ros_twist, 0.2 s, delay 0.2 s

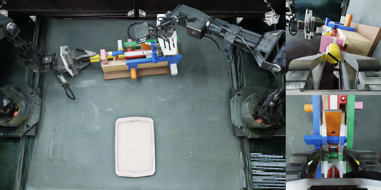R 224 -91 133, -2 19 -98, 99 12 0, 40. L 201 162 92, 13 -99 0, -19 -3 -98, 25. Camera -180 -17 993, 25 -1 -97, 1 -100 1

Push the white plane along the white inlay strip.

right_twist: {linear: {x: -0.002, y: 0.000, z: 0.000}, angular: {x: 0.00, y: 0.00, z: 0.00}}
right_gripper: {position: 0.000}
left_twist: {linear: {x: 0.000, y: 0.000, z: 0.000}, angular: {x: 0.00, y: 0.00, z: 0.00}}
left_gripper: {position: 0.000}
